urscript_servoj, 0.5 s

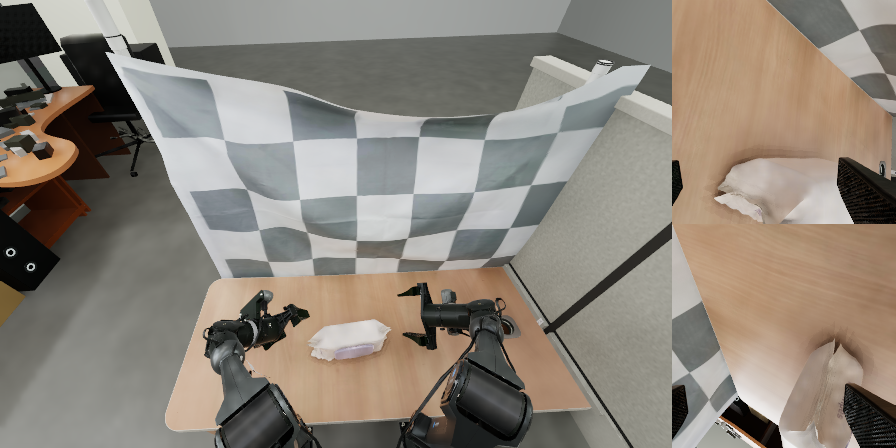R joints -35 88 -45 51 67 15, 276 -156 121, 39 63 -68, -85 -5 -53, 99. L joints 37 79 -41 -50 67 42, 257 163 126, 45 -57 -69, 19 -69 69, 99. Camera -83 31 857, 71 0 -71, -3 -100 -3
servoj([-0.6046, 1.5330, -0.7849, 0.8844, 1.1740, 0.2677]) # right
rq_move(3) # right
servoj([0.6395, 1.3756, -0.7078, -0.8793, 1.1764, 0.7305]) # left
rq_move(1) # left

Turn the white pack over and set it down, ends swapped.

servoj([-0.4160, 1.4779, -0.9046, 0.5925, 1.1751, 0.7594]) # right
rq_move(0) # right
servoj([0.4091, 1.2768, -0.8124, -0.5929, 1.1689, 1.0645]) # left
rq_move(0) # left
